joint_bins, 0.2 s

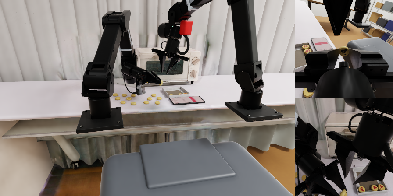R joints 30 106 79 -59 -17 62, 279 -20 150, -11 28 -95, 53 83 18, 22. L joints -18 144 92 -88 64 -51, 266 5 104, -57 -79 -24, -82 51 25, 25. Camera -470 174 352, 91 -14 -40, -15 -99 0

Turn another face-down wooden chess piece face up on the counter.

108 117 118 121 127 107 70 120 105 118 157 74 82 43
